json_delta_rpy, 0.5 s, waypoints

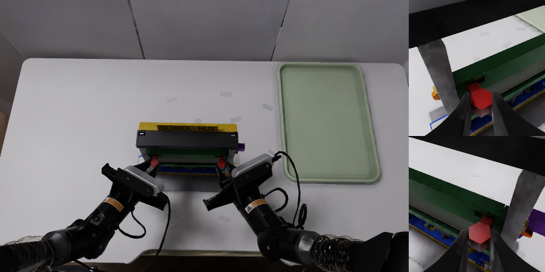R 266 -45 151, 78 44 -44, 49 -87 0, 17. L 265 118 150, 78 -45 -43, -50 -87 0, 17. Camera 32 2 929, 37 0 -93, 2 -100 1

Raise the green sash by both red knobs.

{"right": {"position": {"x": -1.4, "y": 10.5, "z": 0.8}, "rotation": {"roll": -0.3, "pitch": 0.1, "yaw": 0.5}, "grip": 0.00}, "left": {"position": {"x": -2.0, "y": -9.8, "z": -0.1}, "rotation": {"roll": 0.3, "pitch": 0.1, "yaw": -0.3}, "grip": 0.00}}
